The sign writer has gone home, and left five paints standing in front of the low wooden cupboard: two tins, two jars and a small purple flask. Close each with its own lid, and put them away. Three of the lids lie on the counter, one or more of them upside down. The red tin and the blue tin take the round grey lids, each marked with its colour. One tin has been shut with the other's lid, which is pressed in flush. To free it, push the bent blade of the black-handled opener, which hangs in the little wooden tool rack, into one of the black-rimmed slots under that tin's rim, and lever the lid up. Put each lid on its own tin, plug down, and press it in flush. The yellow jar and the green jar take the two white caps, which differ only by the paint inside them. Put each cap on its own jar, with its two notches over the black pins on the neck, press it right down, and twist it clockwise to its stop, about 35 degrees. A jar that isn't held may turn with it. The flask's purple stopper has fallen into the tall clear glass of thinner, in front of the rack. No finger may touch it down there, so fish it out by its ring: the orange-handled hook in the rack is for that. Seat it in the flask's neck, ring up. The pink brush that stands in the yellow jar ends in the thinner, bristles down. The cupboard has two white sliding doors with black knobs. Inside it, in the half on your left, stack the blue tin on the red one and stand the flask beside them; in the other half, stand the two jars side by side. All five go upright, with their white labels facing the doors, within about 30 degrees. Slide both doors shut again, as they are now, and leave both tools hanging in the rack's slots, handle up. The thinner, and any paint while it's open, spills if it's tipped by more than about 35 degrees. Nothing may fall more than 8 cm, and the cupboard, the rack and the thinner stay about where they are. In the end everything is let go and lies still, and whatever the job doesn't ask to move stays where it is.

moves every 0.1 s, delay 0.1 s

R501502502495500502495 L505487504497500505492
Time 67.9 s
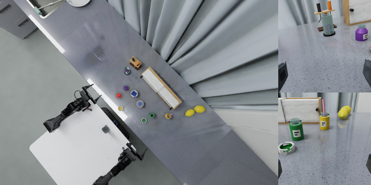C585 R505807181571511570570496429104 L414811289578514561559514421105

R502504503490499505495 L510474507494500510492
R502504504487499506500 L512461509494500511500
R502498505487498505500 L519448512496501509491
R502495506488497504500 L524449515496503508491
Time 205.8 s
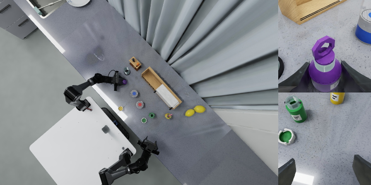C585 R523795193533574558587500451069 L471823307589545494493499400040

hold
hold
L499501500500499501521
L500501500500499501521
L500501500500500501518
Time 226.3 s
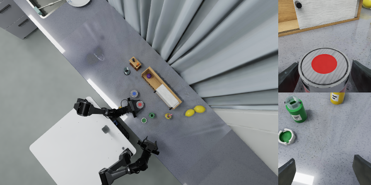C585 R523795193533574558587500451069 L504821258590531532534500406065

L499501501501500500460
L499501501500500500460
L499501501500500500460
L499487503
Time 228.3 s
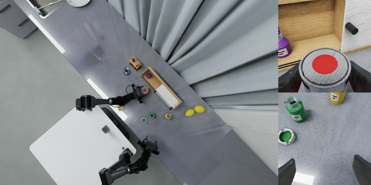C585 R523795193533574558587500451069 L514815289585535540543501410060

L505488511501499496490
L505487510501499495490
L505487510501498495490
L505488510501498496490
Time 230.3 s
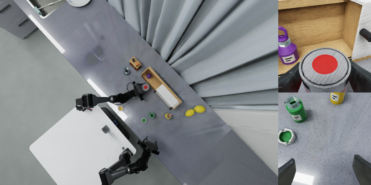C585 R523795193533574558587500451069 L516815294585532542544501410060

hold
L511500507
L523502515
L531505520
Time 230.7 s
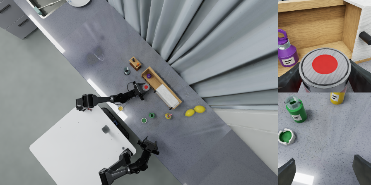C585 R523795193533574558587500451069 L518813295586530542544500410060

L530512520
L523514514499500504490
L519512511499500504490
L516509508
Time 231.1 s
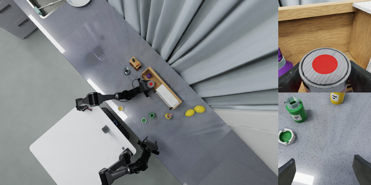C585 R523795193533574558587500451069 L527815302585530543545500411060

L514507507
L512506505
L509505503
L508506501
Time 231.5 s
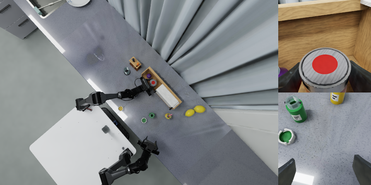C585 R523795193533574558587500451069 L532817305585530544546501411060

L507506500498502501490
L507507500498502500490
L507507500498503500490
L506505499498503500490
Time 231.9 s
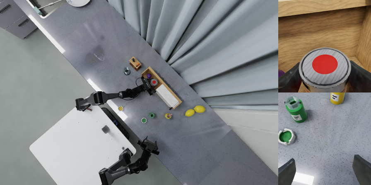C585 R523795193533574558587500451069 L534819306585530544546501411060

L504502498
L502502497
L502502497
L501502497
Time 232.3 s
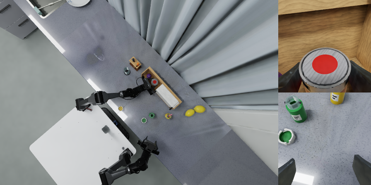C585 R523795193533574558587500451069 L535819306585530543545500411060

L501502497
L500501498
L500501498
L500501498
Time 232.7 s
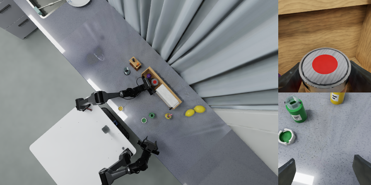C585 R523795193533574558587500451069 L535819306586530542544500410060

L500501498
L500501498
L500501498
L500501498
hold
L500501499500500501514
L500501500500499501509
L500501500500499500507
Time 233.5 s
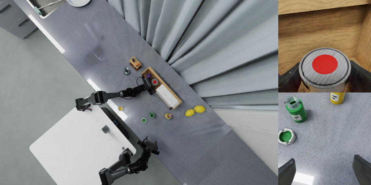C585 R523795193533574558587500451069 L535819306586531542544500410065

L499502501
L499503500
L500503500
L499503500
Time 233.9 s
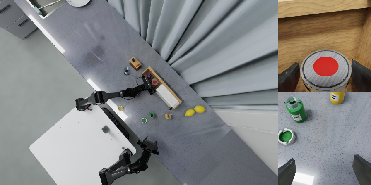C585 R523795193533574558587500451069 L535818306585530542544499410069

L499503500
L491496492
L482488485501501500500
L473487478
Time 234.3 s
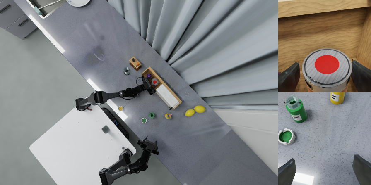C585 R523795193533574558587500451069 L533818305585531543545500411069

L468488475
L469493477
L471492476499501498500
L472488475498501497500
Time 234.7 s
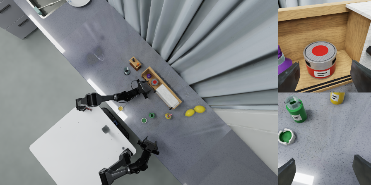C585 R523795193533574558587500451069 L523813297586530542544500410069

L477488478498501497500
L481479475497501495500
L483472471495500493500
L478479470494498493507
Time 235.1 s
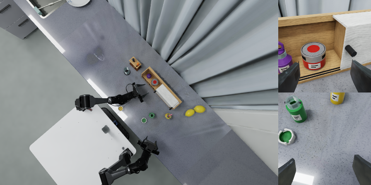C585 R523795193533574558587500451069 L515804289588526539541496409069

L472490472494496495507
L472503478496496497500
L469511482497495499506
L466515484498494500506
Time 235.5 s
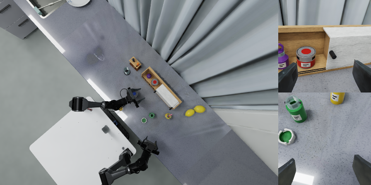C585 R523795193533574558587500451069 L506796279589520540543487411077

L467517486498494501500
L467525491501493504500
L469532496503493506500
L471536498504493507500
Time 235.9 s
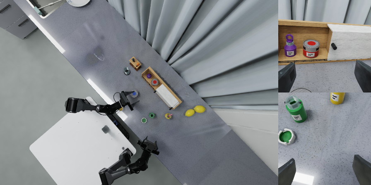C585 R523795193533574558587500451069 L494797274587519546549483414081

L482530499504496507500
L488530500504497508506
L492531501505498509506
L493533501506499509500
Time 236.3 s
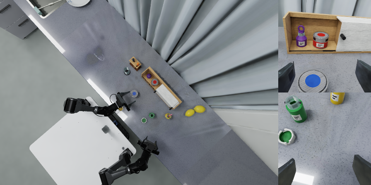C585 R523795193533574558587500451069 L487802274584520551554486417085

L494533501507499509500
L496532501506499509500
L497531500505500509500
L498531500505500509500
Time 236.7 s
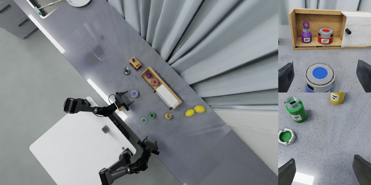C585 R523795193533574558587500451069 L484804275582521553556490418086

L498532500505500510500
L498532500505500510500
L498531500505500509500
L499528500505500508500
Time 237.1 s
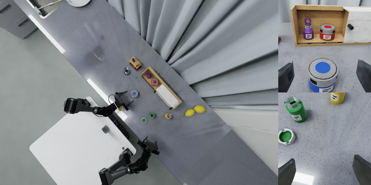C585 R523795193533574558587500451069 L483807275581523554557492418086

L500526500505500508500
L501524499504500507500
L502524499504500507500
L502524499504501507500
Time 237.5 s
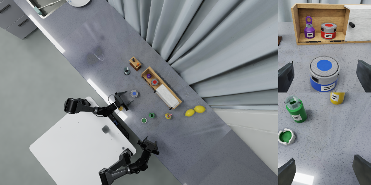C585 R523795193533574558587500451069 L482808275581523555557493418086

L502523499504501507500
L501518499503501506500
L501511499503501504500
L501505499
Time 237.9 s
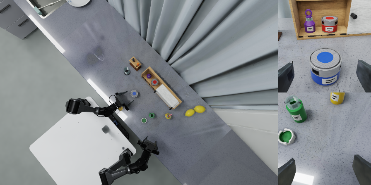C585 R523795193533574558587500451069 L482813276579526555558498418086

hold
hold
hold
hold
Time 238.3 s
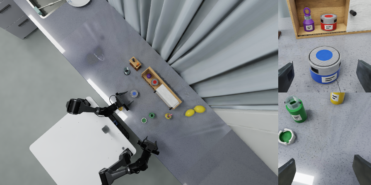C585 R523795193533574558587500451069 L482814275579526555557500418086

L511506507
L522513513500501499500
L525513515
L523509514498501497500
L519504512497500497500
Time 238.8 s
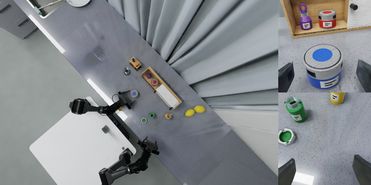C585 R523795193533574558587500451069 L487819278580526554555503417086

L517502512497499497500
L510499510497498497500
L503497508497497497500
L500495505497497497500
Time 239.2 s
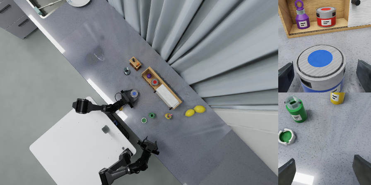C585 R523795193533574558587500451069 L491822280580527553555504416086

L500493505497497497500
L500493505497497497500
L500493505498497497500
L500493505498497497500
L500493505497497497500
L501493504498497497500
L501494504498498497500
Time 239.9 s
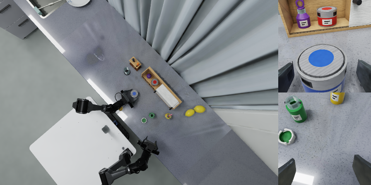C585 R523795193533574558587500451069 L491822281580527554555503417086

L500495503
L500496502
L500497500500500499460
L500497500500500499460
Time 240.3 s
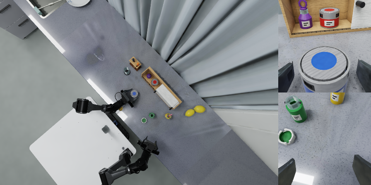C585 R523795193533574558587500451069 L492822282579527555557500418079

L500497500500500500460
L500498500501500500460
L500498500501500500460
L500498500500500500460
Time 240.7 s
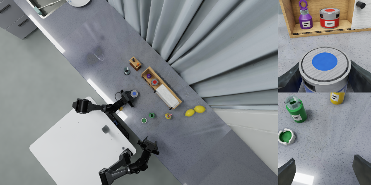C585 R523795193533574558587500451069 L491821282579526555557500418060

L501484501
L501469502
L515466506502502500490
L530468510503505499490
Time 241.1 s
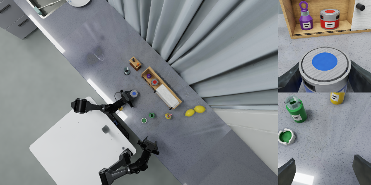C585 R523795193533574558587500451069 L492818282579528555557500418060

L534477509504506499490
L535481510503507500490
L535484510503508501490
L534483511503508501490
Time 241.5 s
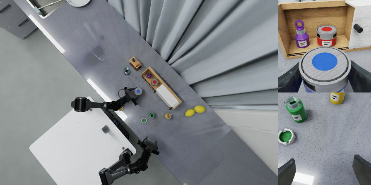C585 R523795193533574558587500451069 L501811286581527552554499416060

L524486507503507500490
L519485505503506500490
L517485505502505499490
L516484506502505499490
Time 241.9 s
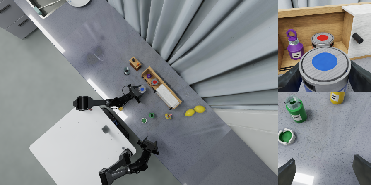C585 R523795193533574558587500451069 L509808290584528547549500413060

L514484506502504498490
L512484504502504498490
L511485503502503498490
L510485503501503498490
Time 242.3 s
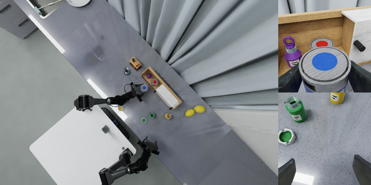C585 R523795193533574558587500451069 L512807292585528545547500412060

L510484503501503498490
L509484503502503498490
L508485502502503498490
L506486500502502498490
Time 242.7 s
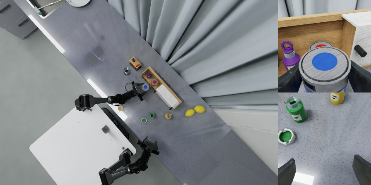C585 R523795193533574558587500451069 L515806294586528543545499411060

L504486499
L503486499
L502487499
L502487499
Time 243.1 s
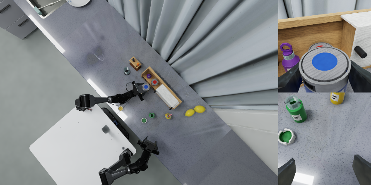C585 R523795193533574558587500451069 L515806294586528543545500411060

L502487499
L502488499
L501490499
L500492500
L500494500
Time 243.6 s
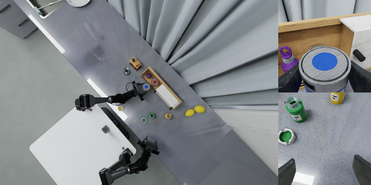C585 R523795193533574558587500451069 L516804294586527542544499410060

L500495500
L500497500
hold
hold
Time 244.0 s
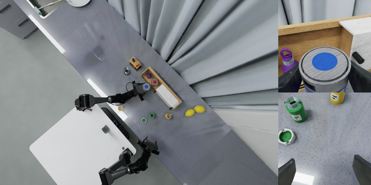C585 R523795193533574558587500451069 L516803293587526542544500410060

hold
L511502508499499500490
L522504517
L529507522
L528513522
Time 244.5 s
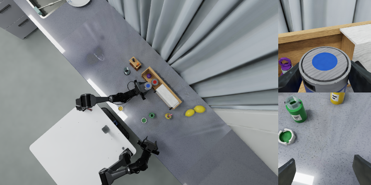C585 R523795193533574558587500451069 L521801296587524543544500410060

L521515516497499502490
L518513511497500502490
L515510508
L514508507
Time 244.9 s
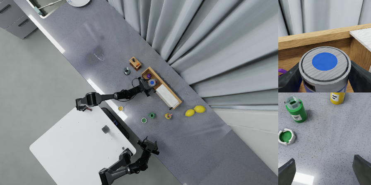C585 R523795193533574558587500451069 L528804302587525543545500411060

L511507506
L509506504
L507506502
L507507501498501500490
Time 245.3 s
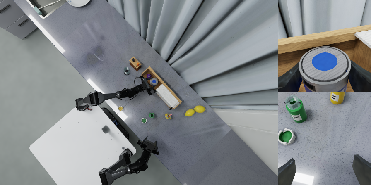C585 R523795193533574558587500451069 L532805305586525544545500411060

L507508501
L507508500499501500490
L505506499
L503502498
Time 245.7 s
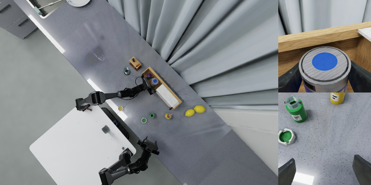C585 R523795193533574558587500451069 L534808306586525544545501411060

L501501498
L501501498
L500501498
L500501498
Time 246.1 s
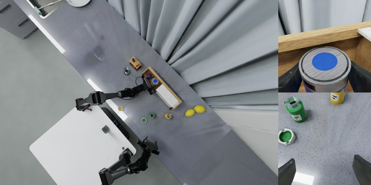C585 R523795193533574558587500451069 L534808306586525543545502410060

L500501498
hold
hold
L500501499499501501514
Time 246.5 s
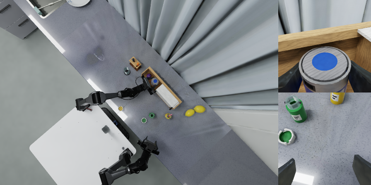C585 R523795193533574558587500451069 L534808306587525543545500411060

L500500499499501501509
L500500499500501501506
L500504499
L500508499
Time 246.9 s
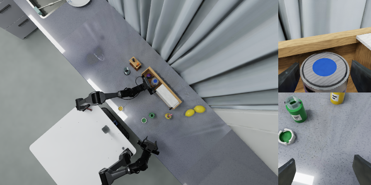C585 R523795193533574558587500451069 L535806306587524543544500410069

L500508499
L500507499
L500506500
L490499493
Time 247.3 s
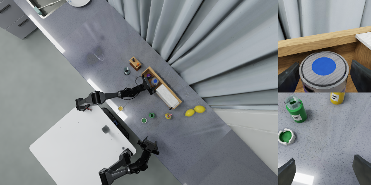C585 R523795193533574558587500451069 L535806305587525542544500410069

L479491486500500500500
L470489479
L466486475
L466489473
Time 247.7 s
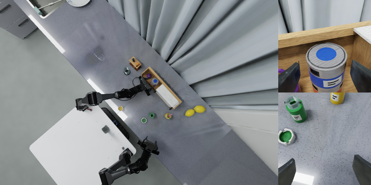C585 R523795193533574558587500451069 L527805302586527543544500410069

L478493466499504498500
L489495460497509499500
L497498464497509499500
L508500463495512500493
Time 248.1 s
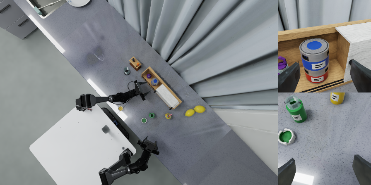C585 R523795193533574558587500451069 L520801292589526538540497408069

L517503462494514501493
L519503465494513501500
L521503462494514503500
L521507460494514505500
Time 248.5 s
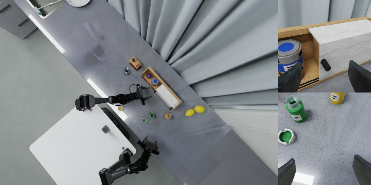C585 R523795193533574558587500451069 L524799281593529523526491404063

L518510466494512505500
L516513465494511508490
L516516462493511512490
L513520467495508516489
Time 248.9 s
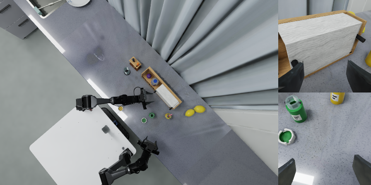C585 R523795193533574558587500451069 L529800270593537507513486402056

L509522474496503520493
L505521491499495520492
L502518503500489518494
L499512513502484514493
